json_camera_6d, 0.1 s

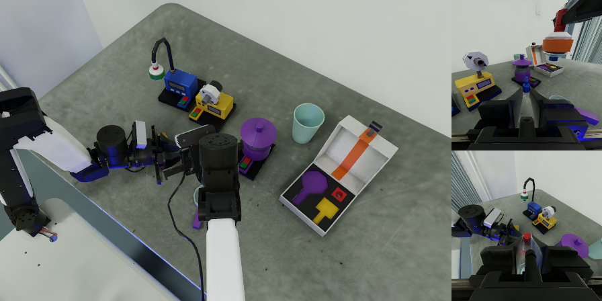R -68 -14 709, -34 -42 84, 92 -33 20, 14. L -100 1 836, 97 -9 22, 19 85 -50, 14. Camera 821, 0 -50 -87
{"right": {"position": [-0.068, -0.014, 0.709], "rotation": [-0.197, -0.842, -0.502, 0.921, -0.335, 0.200], "gripper": 0.014}, "left": {"position": [-0.100, 0.001, 0.836], "rotation": [0.144, -0.527, -0.838, 0.193, 0.845, -0.498], "gripper": 0.014}}

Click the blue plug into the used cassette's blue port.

{"right": {"position": [-0.068, -0.011, 0.712], "rotation": [-0.200, -0.849, -0.488, 0.919, -0.336, 0.208], "gripper": 0.000}, "left": {"position": [-0.083, 0.038, 0.813], "rotation": [0.155, -0.498, -0.853, 0.025, 0.865, -0.500], "gripper": 0.000}}
